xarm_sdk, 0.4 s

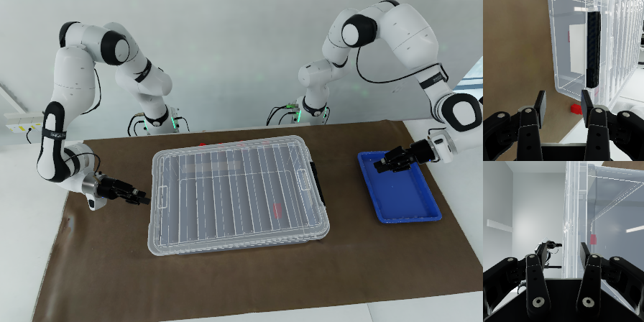R 557 -366 177, 36 93 2, 1 1 -100, 49. L 535 464 226, 0 -80 -60, -5 -60 80, 42. Camera 978 -64 1036, -53 5 -84, 9 100 0
right.set_servo_cartesian([556.6, -366.2, 177.5, -89.1, -0.4, -21.4])
right.set_gripper_position(472)
left.set_servo_cartesian([535.3, 464.4, 226.0, 126.7, -2.4, -1.8])
left.set_gripper_position(405)

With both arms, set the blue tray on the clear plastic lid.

right.set_servo_cartesian([572.4, -387.6, 230.5, -103.6, -2.8, -15.8])
right.set_gripper_position(470)
left.set_servo_cartesian([557.9, 602.0, 204.3, 144.8, -0.3, -1.4])
left.set_gripper_position(489)
